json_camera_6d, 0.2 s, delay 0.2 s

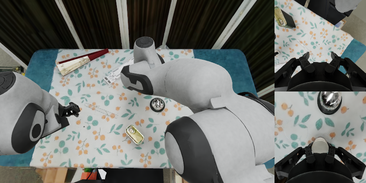R 28 -58 877, 0 40 92, -71 65 -28, 49. L -289 114 611, 0 40 92, -88 44 -19, 82. Camera 818, 0 -40 -92
{"right": {"position": [0.028, -0.058, 0.877], "rotation": [0.704, 0.650, -0.286, -0.710, 0.645, -0.282], "gripper": 0.049}, "left": {"position": [-0.289, 0.114, 0.611], "rotation": [0.476, 0.807, -0.350, -0.879, 0.435, -0.193], "gripper": 0.082}}

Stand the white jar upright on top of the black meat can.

{"right": {"position": [0.027, -0.058, 0.863], "rotation": [0.704, 0.649, -0.288, -0.710, 0.645, -0.283], "gripper": 0.009}, "left": {"position": [-0.289, 0.114, 0.611], "rotation": [0.476, 0.807, -0.350, -0.879, 0.435, -0.193], "gripper": 0.082}}
